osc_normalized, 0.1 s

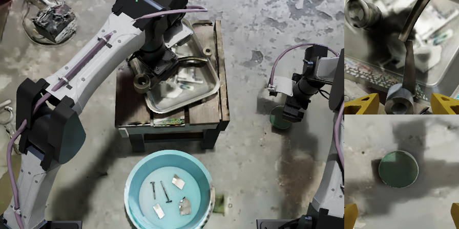R 411 -396 138, 2 3 -100, 94 -33 0, 93. L 397 29 444, 10 -6 -99, -72 -69 -3, 47. Camera 16 -4 1201, 32 0 -95, -1 -100 0

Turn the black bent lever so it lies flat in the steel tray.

[-0.001, 0.001, -0.026, -0.007, 0.002, 0.002, -1.00, 0.000, 0.000, 0.000, 0.000, 0.000, 0.000, 0.01]
